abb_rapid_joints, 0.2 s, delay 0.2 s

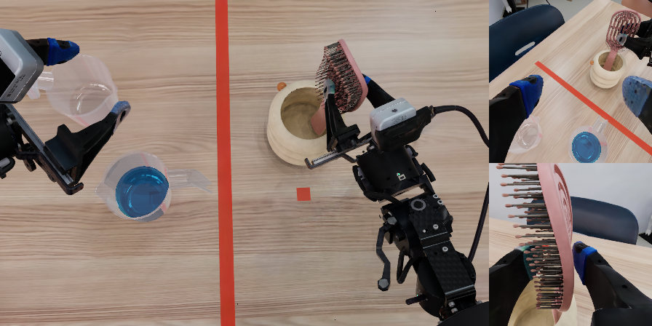R joints 9 31 -28 67 32 9 25, 399 -152 173, 93 37 -2, 37 -93 -3, 26. L joints -21 -47 8 110 -68 -26 54, 340 103 329, 57 -71 -41, -78 -63 0, 71. Camera 127 -26 819, 25 -1 -97, -3 -100 0
T_ROB_R: MoveAbsJ [9.1,31.4,-28.4,67.4,31.6,8.7,25.4], vmax, fine, tool0;
T_ROB_R: g_MoveTo 26.5;
T_ROB_L: MoveAbsJ [-21.5,-47.1,7.9,110.1,-68.4,-26.1,53.6], vmax, fine, tool0;
T_ROB_L: g_MoveTo 70.9;

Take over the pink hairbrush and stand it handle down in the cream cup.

T_ROB_R: MoveAbsJ [10.7,30.0,-29.3,62.5,30.1,9.4,28.1], vmax, fine, tool0;
T_ROB_R: g_MoveTo 0.0;
T_ROB_L: g_MoveTo 71.4;
